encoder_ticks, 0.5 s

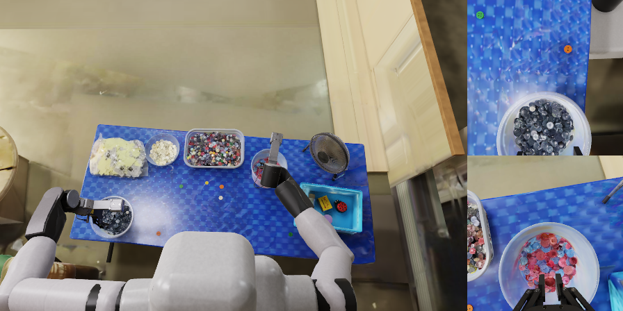R joints 19 23 -40 -78 80 34 -57, 474 -192 151, 41 -10 -91, -26 -97 0, 13. L joints -7 66 38 -69 11 -12 -56, 284 467 138, 0 -17 -99, -100 1 0, 70. Camera 58 -22 1419, 34 -2 -94, -2 -100 1
2268,2313,1590,1165,2958,2429,1398,13,1970,2793,2484,1267,2171,1913,1408,70

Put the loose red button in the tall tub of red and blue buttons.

2268,2313,1590,1165,2957,2429,1398,66,1970,2793,2484,1267,2171,1913,1408,70
